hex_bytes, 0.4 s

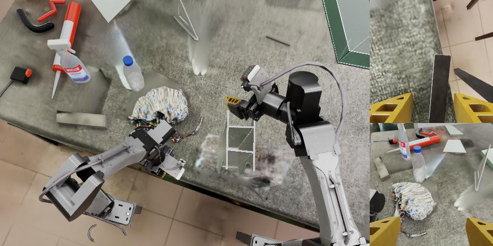R 136 693 305, -70 43 57, 61 -5 79, 60. L -66 1037 155, 29 93 -22, -50 -4 -86, 37. Camera 1051, 0 96 30, 100 0 0

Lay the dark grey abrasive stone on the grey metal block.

8008008008008008005998067EA7F7812801802FFF
